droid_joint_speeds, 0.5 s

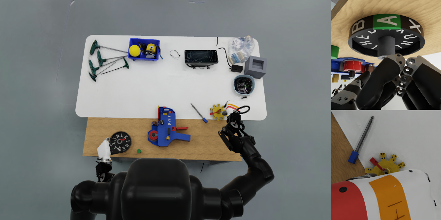R joints 31 -36 38 75 -89 -1 -41, 471 -351 91, 26 43 -86, 86 -50 1, 30, tips -41 126 185, -43 177 202, -46 125 145, -65 132 133, -87 137 128. L joints 37 4 -68 -108 128 18 35, 253 254 69, 58 -51 -64, 66 75 0, 43, tips 35 99 196, 38 176 208, 41 119 149, 61 124 139, 84 127 136. Camera 79 -25 1306, 29 1 -96, 4 -100 0

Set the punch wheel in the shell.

[0.00, 0.13, -0.05, -0.20, -0.06, -0.06, 0.09, 0.72, 0.000, 0.000, 0.000, 0.000, 0.000, 0.000, 0.000, 0.000, 0.000, 0.000, 0.000, 0.000, 0.000, 0.000, 0.000, 0.00, 0.00, 0.00, 0.00, 0.00, 0.00, 0.00, 0.50, 0.000, 0.000, 0.000, 0.000, 0.000, 0.000, 0.000, 0.000, 0.000, 0.000, 0.000, 0.000, 0.000, 0.000, 0.000]
